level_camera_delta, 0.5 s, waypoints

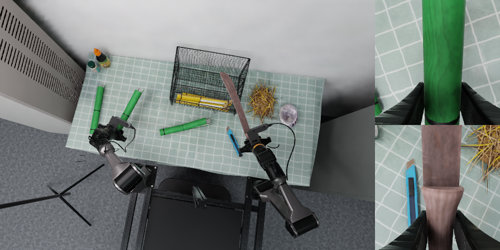R 298 1145 147, -3 90 43, 93 -14 35, 26. L -350 1202 201, 6 95 31, 88 9 -46, 34. Camera 1308, 0 98 19, 100 0 0

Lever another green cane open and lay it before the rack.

R491500504500500500474 L662474468505547511466
